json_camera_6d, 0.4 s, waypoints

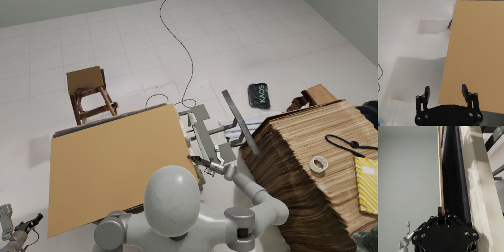R 3 190 1350, -92 -32 23, 4 50 87, 5. L -724 431 1021, -33 -9 94, 87 -41 27, 70. Camera 1304, 2 -52 -86
{"right": {"position": [0.003, 0.190, 1.350], "rotation": [0.387, -0.807, 0.446, 0.043, 0.499, 0.865], "gripper": 0.005}, "left": {"position": [-0.724, 0.431, 1.021], "rotation": [-0.361, -0.907, -0.219, 0.872, -0.411, 0.265], "gripper": 0.070}}

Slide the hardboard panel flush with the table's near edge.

{"right": {"position": [0.003, 0.189, 1.350], "rotation": [0.385, -0.807, 0.447, 0.042, 0.499, 0.866], "gripper": 0.000}, "left": {"position": [-0.725, 0.435, 1.021], "rotation": [-0.366, -0.906, -0.214, 0.868, -0.415, 0.272], "gripper": 0.070}}
